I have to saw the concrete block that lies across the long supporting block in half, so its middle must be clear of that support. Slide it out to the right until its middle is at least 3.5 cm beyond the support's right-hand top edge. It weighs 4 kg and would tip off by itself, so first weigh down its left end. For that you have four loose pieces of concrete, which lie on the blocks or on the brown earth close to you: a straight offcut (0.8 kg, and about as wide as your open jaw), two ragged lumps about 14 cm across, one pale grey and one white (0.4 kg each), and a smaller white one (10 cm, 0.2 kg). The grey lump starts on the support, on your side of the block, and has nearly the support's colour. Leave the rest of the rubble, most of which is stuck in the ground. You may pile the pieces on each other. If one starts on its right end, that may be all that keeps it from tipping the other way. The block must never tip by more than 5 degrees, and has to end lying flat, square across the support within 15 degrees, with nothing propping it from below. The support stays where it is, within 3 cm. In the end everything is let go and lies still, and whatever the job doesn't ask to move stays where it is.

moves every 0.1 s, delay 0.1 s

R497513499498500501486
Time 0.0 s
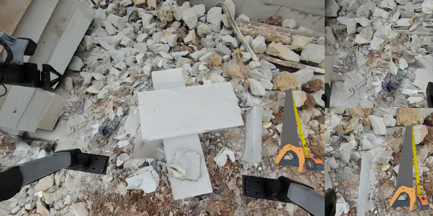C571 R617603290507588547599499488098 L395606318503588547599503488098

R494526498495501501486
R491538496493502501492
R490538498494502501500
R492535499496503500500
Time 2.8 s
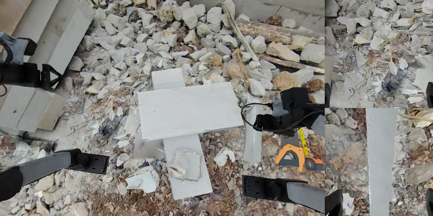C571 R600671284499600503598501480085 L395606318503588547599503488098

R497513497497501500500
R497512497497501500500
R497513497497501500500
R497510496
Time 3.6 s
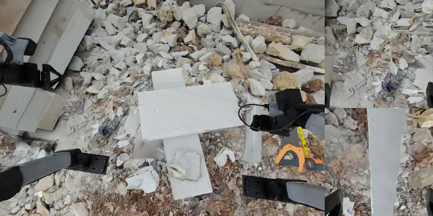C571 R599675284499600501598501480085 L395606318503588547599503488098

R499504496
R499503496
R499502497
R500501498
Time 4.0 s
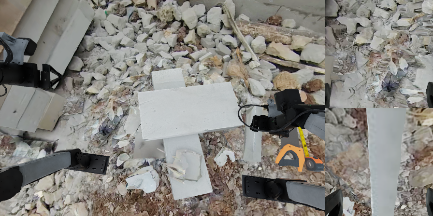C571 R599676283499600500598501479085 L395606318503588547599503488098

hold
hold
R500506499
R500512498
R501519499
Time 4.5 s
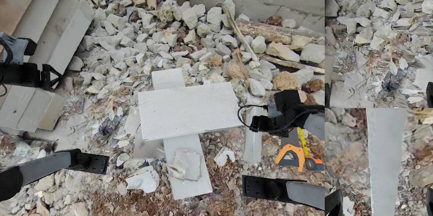C571 R599677282499600499598501479085 L395606318503588547599503488098

R501521501
R501515504
R501513507
R501511508503500500500
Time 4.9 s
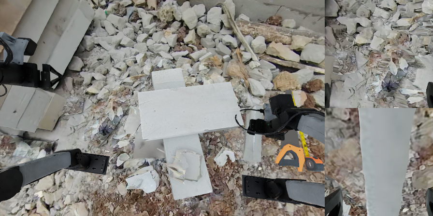C571 R599684281499600497598500479085 L395606318503588547599503488098

R501511507
R501508505
R501506504
R501506504
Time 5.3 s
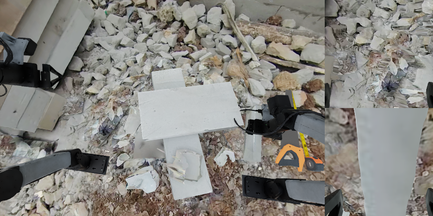C571 R599687281499600498598500479085 L395606318503588547599503488098

R501508503
R501509503
R501507503
R501504503
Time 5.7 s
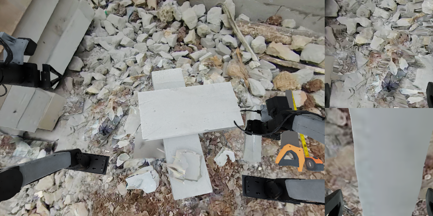C571 R599689281499600498598500479085 L395606318503588547599503488098

R501502503
R501500503
R501500503
R501500502
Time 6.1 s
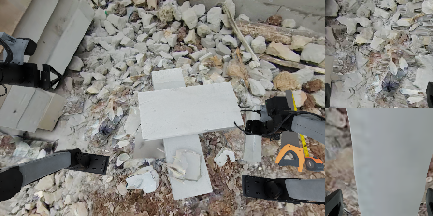C571 R599690282499600499598501479085 L395606318503588547599503488098

R501500502
R501500502
hold
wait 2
R500500501500500500460
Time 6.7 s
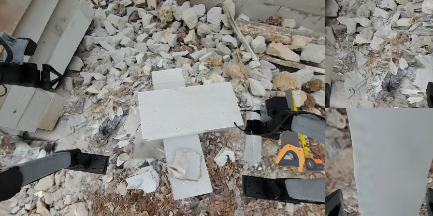C571 R599690282499600499598501479085 L395606318503588547599503488098

R500500501500500500460
R500500501500500500460
R498499502501500502460
R498499502501500502460
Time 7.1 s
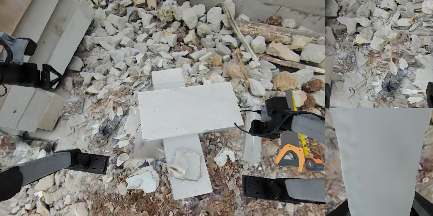C571 R600690282501600499598499479047 L395606318503588547599503488098

R497499502501500502460
R497499502
R497499501
R497491501
R497483501
R497464501
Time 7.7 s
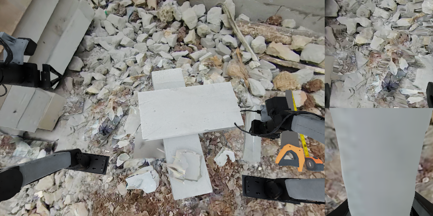C571 R600690282501600498598499479047 L395606318503588547599503488098

R498445502
R501427504
R503419504503500498490
R504417503502499498490
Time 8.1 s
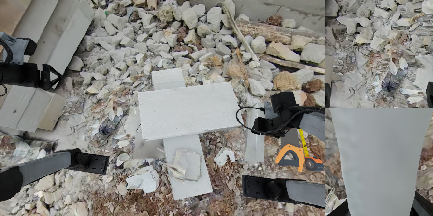C571 R598675284497600500598503479047 L395606318503588547599503488098

R505419498500497499490
R503419497500495502490
R501418497501493505490
R491417498502491507490
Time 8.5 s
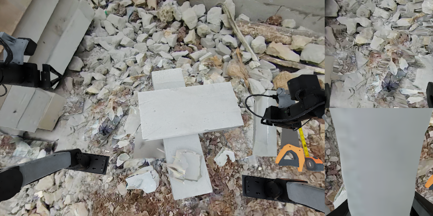C571 R598653287494600501598506482047 L395606318503588547599503488098

R482418499503490509490
R465428498502489512490
R452441497500489514490
R445459495498491515490
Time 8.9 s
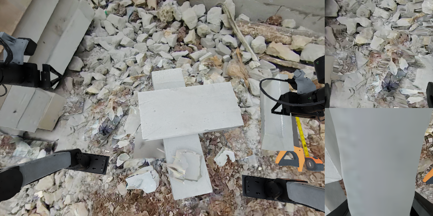C571 R591631292485599505598516492047 L395606318503588547599503488098

R446470495498494515490
R450474496499497514490
R466478498501500510490
R465478500502500511490
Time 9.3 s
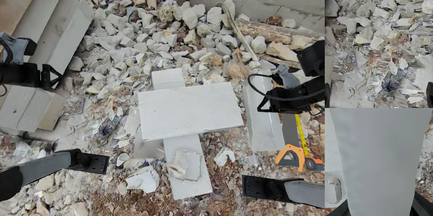C571 R576627291473596499596527500047 L395606318503588547599503488098

R461478502503500512490
R453478504503500513490
R460479503503500512490
R458479504504500514490
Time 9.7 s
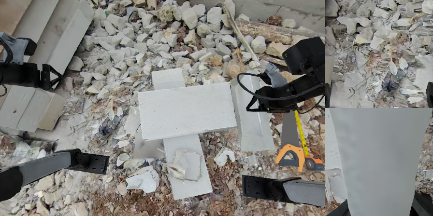C571 R565626291467594496594533502047 L395606318503588547599503488098

R457478506504500514490
R451477507505500515490
R457477507505499514490
R455476507505499516490
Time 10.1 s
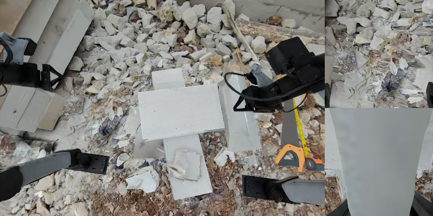C571 R554626291461592494592539503047 L395606318503588547599503488098

R454474507505500516490
R448473508505499517490
R456473507506499516490
R453471508506499517490
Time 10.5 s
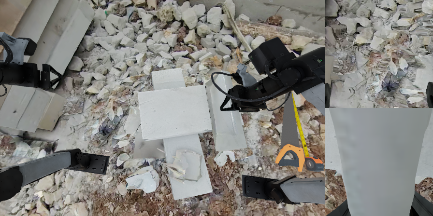C571 R543626292456589492589545505047 L395606318503588547599503488098

R452470509506499518490
R445468510506498519490
R453469509507498518490
R451467508506498519490
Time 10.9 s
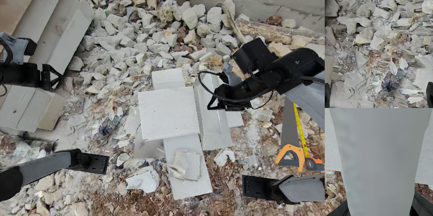C571 R532627293451587491586550506047 L395606318503588547599503488098

R450464509506498520490
R443462511507498521490
R451463510508497521490
R449462508507497522490
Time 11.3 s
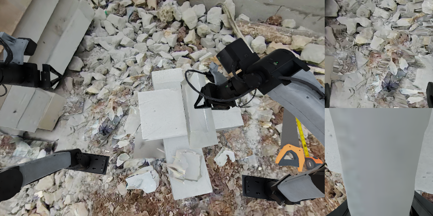C571 R521627295446583490583555507047 L395606318503588547599503488098

R448460507507497523490
R441457509507496524490
R449457509508496523490
R449456507508496524490
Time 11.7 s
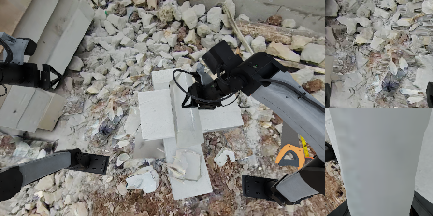C571 R510628296441579488579560507047 L395606318503588547599503488098

R453456506507496524490
R454457506507496523490
R454457505507496523490
R459458503507496522490
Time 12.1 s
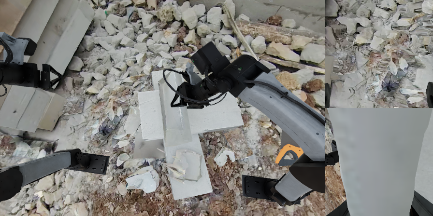C571 R501628297435575488575566508047 L395606318503588547599503488098

R467461502507496521490
R472464502506496520490
R475467502507496519490
R477470501507496518490
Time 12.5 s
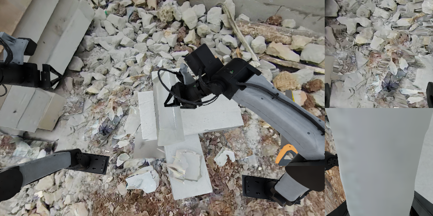C571 R498628297432572488572569508047 L395606318503588547599503488098

R479472500506496517490
R480474499505497516490
R482474498505497515490
R485473498505497513490
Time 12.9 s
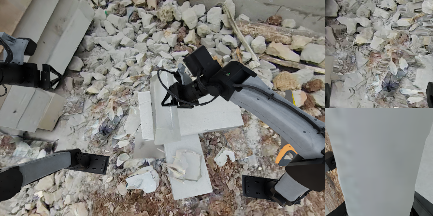C571 R495629298428568487568573509047 L395606318503588547599503488098

R487473497505498512490
R488473497505498511490
R488473497505498510490
R489473498506498510490
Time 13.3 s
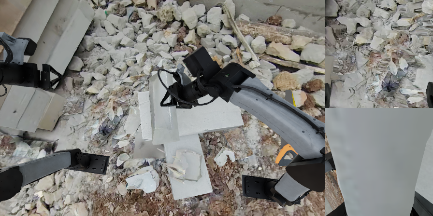C571 R495630298427567487566574509047 L395606318503588547599503488098

R489473497506498510490
R490473498506498509490
R491473498506498509490
R493474499506498508490
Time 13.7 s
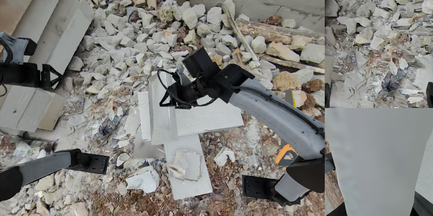C571 R493629297426566487565575509047 L395606318503588547599503488098

R495475502505498508490
R499475504505499507490
R500477504505500506490
R500480503504499505490
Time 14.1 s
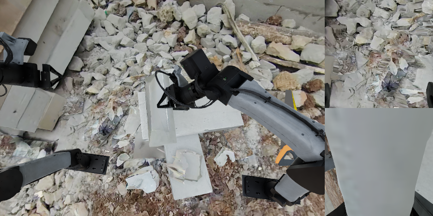C571 R492627296424564487563577511047 L395606318503588547599503488098

R499486503503500504490
R499493504
R500499505
R500501505
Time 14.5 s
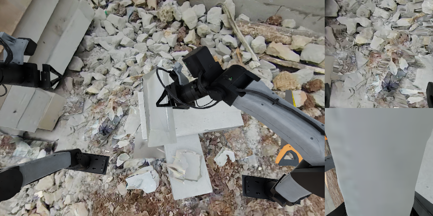C571 R491623295422561487559579514047 L395606318503588547599503488098

R500501505
R500502503
R499504502
R500506501
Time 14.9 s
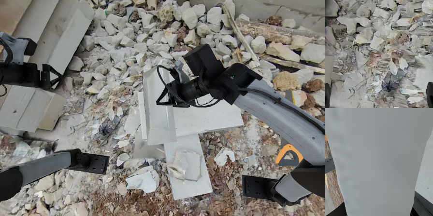C571 R491622296421560488559580514047 L395606318503588547599503488098

R500506501
R499509501499499498490
R499512501
R499513501498498498490
R499517502498498498490
R498519502497497498490
R498520502496497498490
R497523502496497497490
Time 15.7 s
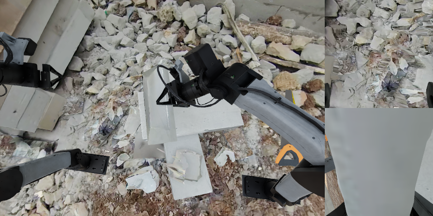C571 R491622297421560488558580515047 L395606318503588547599503488098

R497524501496497497490
R497524500496497498490
R498523499496498498490
R498523499496498498490
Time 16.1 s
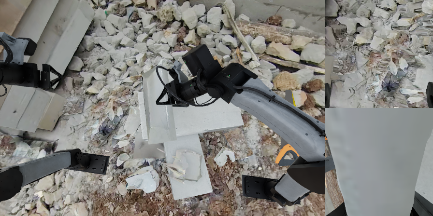C571 R491624298421561487559579515047 L395606318503588547599503488098

R498525499496498498490
R498528499496498498490
R498531499496498498490
R498533499495498497490
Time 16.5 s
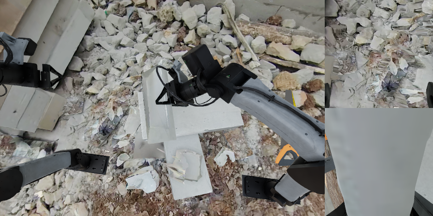C571 R490625298421560488558580516047 L395606318503588547599503488098

R498533498495498497490
R498529499496498497490
R499528498496498497490
R499526497496498497490
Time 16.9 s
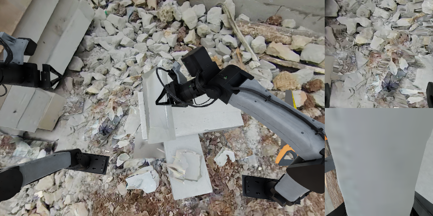C571 R490626298421560487558580516047 L395606318503588547599503488098

R499526497496498497490
R500526497496498497490
R500526497495498497490
R500524497495499497490
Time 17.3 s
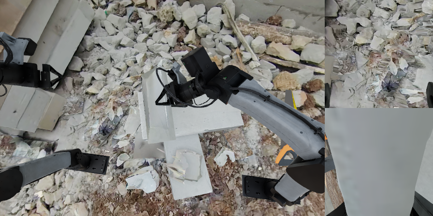C571 R490628298421560486558580516047 L395606318503588547599503488098

R500518498497499497490
R500500500500500500490
R500500500500500500490
hold
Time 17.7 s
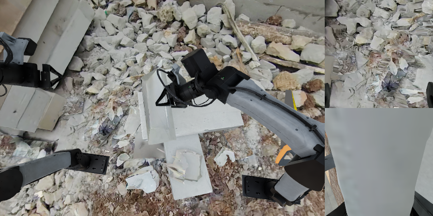C571 R490629298420558484556581515047 L395606318503588547599503488098

hold
R500501500500500500540
R501502500500500500540
R502503500500500499540
R505509500499502496514
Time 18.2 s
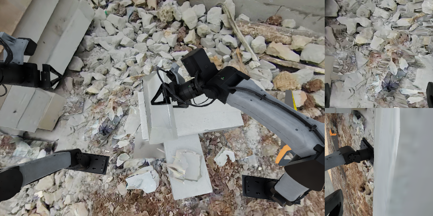C571 R488627298418554483552584517088 L395606318503588547599503488098

R509515500499502493510
R512520501499503490500
R516523501499503488500
R519525501499504485500
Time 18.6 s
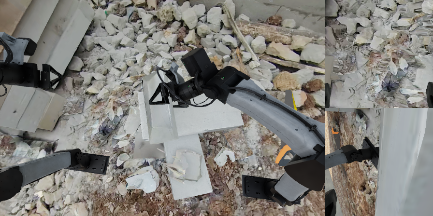C571 R488627298417554483551584519098 L395606318503588547599503488098

R523527502499505482500
R527528503498506479500
R530527504498506477500
R532524505498506477500
